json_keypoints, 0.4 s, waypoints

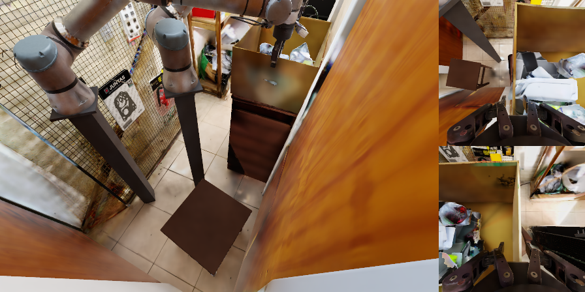R 299 -962 257, 7 7 -100, 74 -68 0, 55. L -44 -646 251, 0 0 -100, 73 -68 0, 44. Camera -752 -154 746, 55 -18 -81, -30 -95 0
{"right": {"points": [290.5, -970.9, 376.8, 271.0, -936.8, 257.3, 326.3, -987.6, 257.4]}, "left": {"points": [-44.6, -646.6, 371.5, -20.7, -667.8, 251.5, -67.5, -624.1, 251.5]}}

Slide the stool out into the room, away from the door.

{"right": {"points": [332.5, -925.1, 455.4, 301.1, -879.2, 336.2, 380.3, -952.1, 335.9]}, "left": {"points": [-71.1, -622.6, 454.6, -47.6, -644.3, 334.7, -93.9, -601.0, 334.5]}}
